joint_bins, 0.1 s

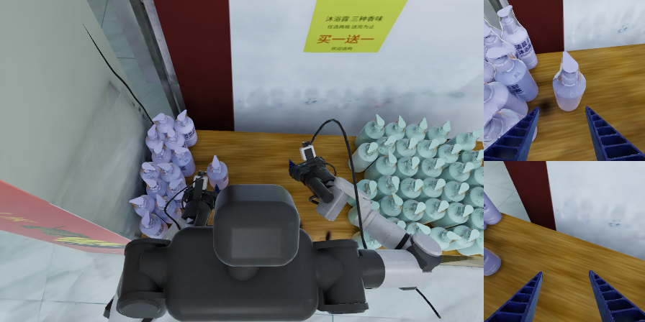R joints -10 -63 33 -126 -15 42 -44, 411 -210 259, 74 28 -61, 36 -93 0, 62. L joints 17 22 -37 -138 -23 60 57, 316 120 242, 78 -12 -61, -16 -99 0, 62. Camera -40 3 1474, 34 -1 -94, -1 -100 0

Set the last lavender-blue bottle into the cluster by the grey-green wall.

129 127 127 129 127 126 128 154 126 126 128 129 128 129 129 155
